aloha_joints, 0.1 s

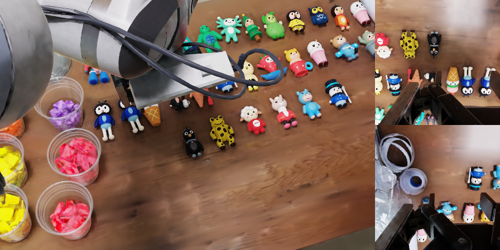R joints -15 -8 -9 -144 -2 137 -25, 413 -480 174, 0 0 -100, -6 100 0, 66. L joints -35 6 -5 -127 1 133 -45, 412 -38 172, -1 0 -100, -8 100 0, 66. Camera -20 44 864, 47 -14 -87, -28 -96 0
[-0.606, 0.098, -0.088, -2.224, 0.014, 2.326, -0.785, 0.75, -0.254, -0.144, -0.152, -2.518, -0.028, 2.383, -0.436, 0.75]

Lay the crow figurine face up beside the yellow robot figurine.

[-0.608, 0.109, -0.088, -2.210, 0.019, 2.321, -0.788, 0.75, -0.254, -0.144, -0.152, -2.518, -0.028, 2.383, -0.435, 0.75]
